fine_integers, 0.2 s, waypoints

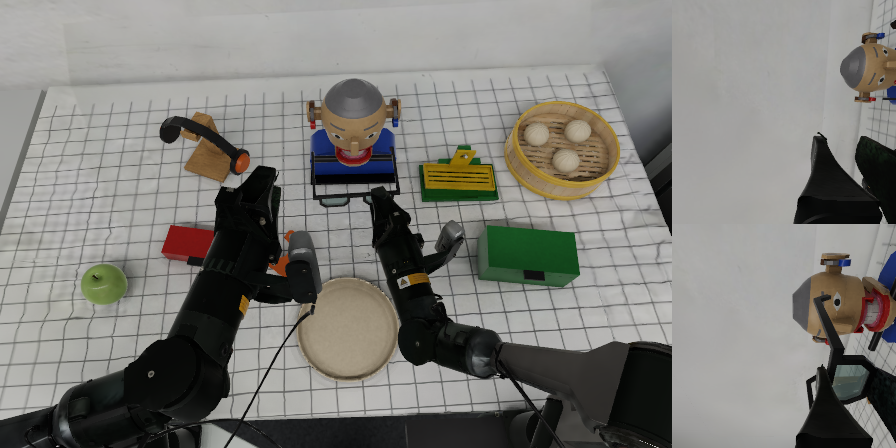R 337 -59 248, 97 23 -2, -2 0 -100, 31. L 265 83 426, 95 -27 -13, -14 -2 -99, 26. Camera 4 3 857, 44 1 -90, -3 -100 -3
33702,-5896,24755,-13220,10472,-10230,3133,26485,8329,42607,-12008,14961,-13650,2601

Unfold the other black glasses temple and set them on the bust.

35101,-5943,24355,-12895,10413,-10600,2016,26439,8341,42610,-12062,14968,-13686,2636
